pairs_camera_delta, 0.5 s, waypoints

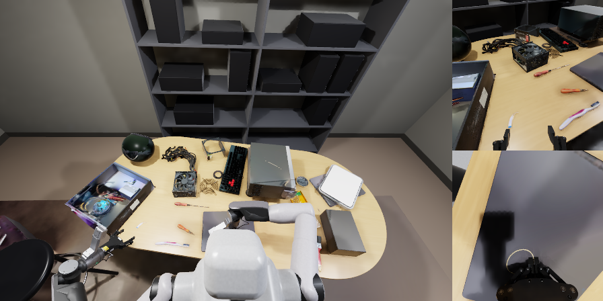R 31 486 1116, -4 67 74, -41 -69 60, 1. L -513 438 963, 37 -16 92, 88 39 -29, 70. Camera 1172, 3 -67 -74

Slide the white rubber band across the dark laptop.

R: position x=+1 y=-24 z=+1 rotation rx=-0.3 ry=+2.0 rz=+1.8 grip=-1
